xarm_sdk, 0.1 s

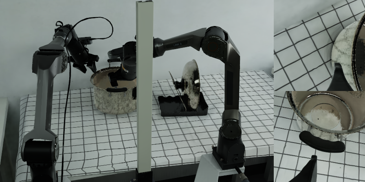R 292 -22 200, 64 -6 -77, 8 -99 14, 93. L 518 98 155, 30 -38 -87, -53 -83 18, 41. Camera -843 211 793, 85 -20 -48, -23 -97 0
right.set_servo_cartesian([291.7, -22.4, 199.5, 169.6, -38.6, 11.2])
right.set_gripper_position(790)
left.set_servo_cartesian([518.1, 98.2, 154.9, 168.4, -26.8, -27.5])
left.set_gripper_position(346)

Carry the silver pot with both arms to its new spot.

right.set_servo_cartesian([297.3, -4.6, 195.1, 173.4, -42.9, 2.3])
right.set_gripper_position(812)
left.set_servo_cartesian([516.4, 90.4, 156.5, 167.3, -26.8, -28.4])
left.set_gripper_position(341)
